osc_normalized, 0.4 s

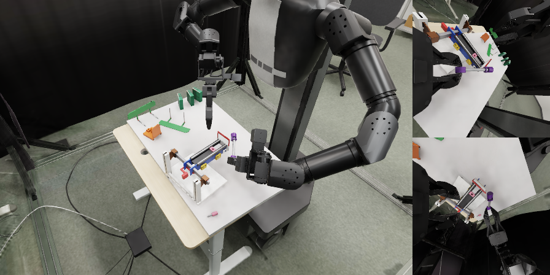R 331 -16 241, 33 47 -82, 47 67 58, 39. L 297 116 139, -19 -74 -65, -84 46 -29, 19. Camera 788 645 964, -40 -59 -70, -83 56 0

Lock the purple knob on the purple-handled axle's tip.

[0.030, 0.046, -0.084, -0.004, 0.002, 0.004, 0.15, 0.040, -0.031, 0.000, -0.119, 0.093, 0.290, 1.00]
